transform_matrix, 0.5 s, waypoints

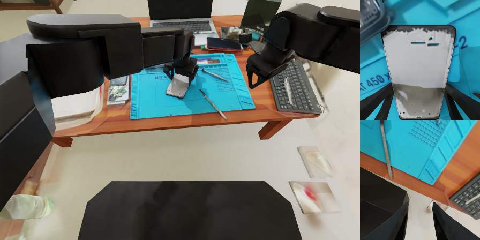R 550 -198 129, -1 1 -100, 55 -83 -1, 35. L 669 25 14, 0 0 -100, -34 -94 0, 72. Base. Camera 218 27 484, 50 0 -87, 0 -100 0
right matrix: 0.834 0.551 -0.008 0.550 0.551 -0.834 0.008 -0.198 -0.002 -0.011 -1.000 0.129; gripper: 0.035
left matrix: 0.941 -0.339 0.003 0.669 -0.339 -0.941 -0.001 0.025 0.003 0.000 -1.000 0.014; gripper: 0.072
base: 0.000 0.000 0.000

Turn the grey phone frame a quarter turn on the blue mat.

right matrix: 0.833 0.553 -0.009 0.550 0.553 -0.833 0.010 -0.197 -0.002 -0.014 -1.000 0.129; gripper: 0.034
left matrix: 0.929 -0.369 -0.013 0.661 -0.369 -0.929 -0.004 0.018 -0.011 0.009 -1.000 0.016; gripper: 0.062
